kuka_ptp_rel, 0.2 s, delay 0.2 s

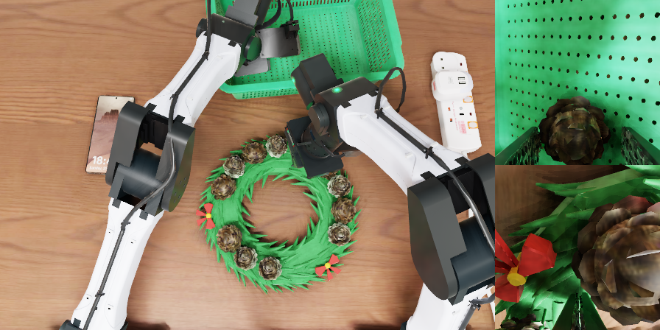R joints 24 111 75 -50 -12 94, 324 -74 42, -3 21 -98, -94 -33 -4, 0. L joints -25 149 128 -39 0 60, 566 3 32, 45 -20 -87, -89 -16 -43, 50. Camera 34 30 899, 32 -1 -95, 0 -100 1

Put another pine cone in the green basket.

R: PTP_REL {A1 0.00, A2 0.01, A3 0.02, A4 -0.02, A5 0.00, A6 -0.09}
L: PTP_REL {A1 0.40, A2 -7.76, A3 -2.25, A4 -7.75, A5 0.56, A6 3.33}
L: GRIP(58.3)
